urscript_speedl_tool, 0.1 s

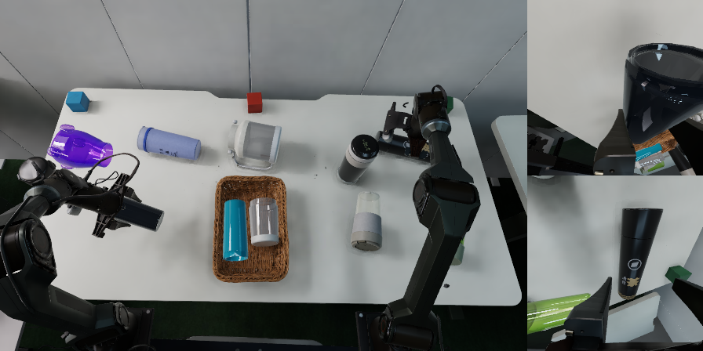R 469 810 503, 31 94 16, 27 -25 93, 97. L -337 837 278, 30 95 9, 34 -20 92, 61. Camera 923, 2 91 42, 100 -2 0

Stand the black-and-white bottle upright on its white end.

speedl(in_tool([0.000, 0.000, 0.000, 0.00, 0.00, 0.00]), a=5) # right
rq_move(0) # right
speedl(in_tool([0.096, -0.072, -0.079, -0.19, 0.68, 0.06]), a=5) # left
rq_move(200) # left
